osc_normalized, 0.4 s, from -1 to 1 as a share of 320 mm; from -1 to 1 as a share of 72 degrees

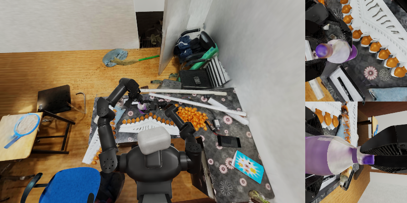R 505 109 143, 11 95 -31, 99 -11 1, 79. L 505 105 251, 3 -10 -99, 60 80 -6, 32. Camera 33 2 1349, 40 -1 -92, -4 -100 0

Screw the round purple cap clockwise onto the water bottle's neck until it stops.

[0.000, 0.001, 0.003, 0.000, 0.000, 0.000, 0.18, -0.001, -0.008, -0.003, 0.007, -0.022, -0.272, 1.00]
